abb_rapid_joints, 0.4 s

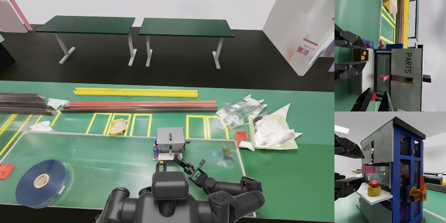R joints -47 -63 102 -121 -142 -24 34, 404 -48 174, 66 75 0, 0 -1 -100, 46. L joints 11 28 -53 -130 21 16 65, 357 56 152, 95 5 -31, 6 -100 2, 32. Camera -105 0 1324, 64 2 -77, 4 -100 1
T_ROB_R: MoveAbsJ [-47.1,-63.4,101.6,-121.3,-142.4,-23.8,33.8], vmax, fine, tool0;
T_ROB_R: g_MoveTo 45.8;
T_ROB_L: MoveAbsJ [11.2,28.3,-53.4,-130.2,20.6,15.5,65.1], vmax, fine, tool0;
T_ROB_L: g_MoveTo 31.8;

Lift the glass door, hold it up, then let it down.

T_ROB_R: g_MoveTo 46.0;
T_ROB_L: MoveAbsJ [10.2,27.3,-55.2,-127.5,16.7,12.8,65.0], vmax, fine, tool0;
T_ROB_L: g_MoveTo 18.3;
